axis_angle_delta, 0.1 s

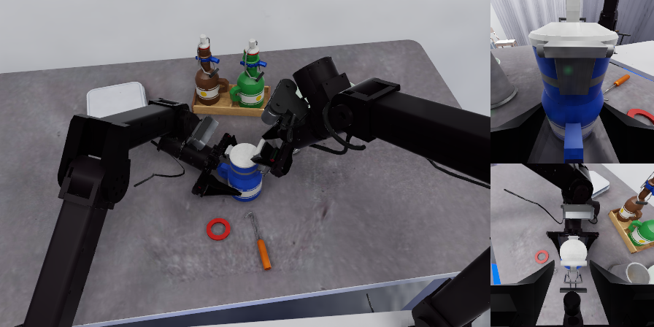R 333 -62 166, 31 60 -74, 89 -46 1, 59. L 356 -25 36, -45 -84 -29, -88 47 0, 74. Camera -117 14 717, 60 -6 -80, -10 -100 0

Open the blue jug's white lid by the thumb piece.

right position: 0.3 0.3 -0.4; rotation: -0.33 -0.56 -0.76 0.5; gripper: 4.0
left gripper: 3.3
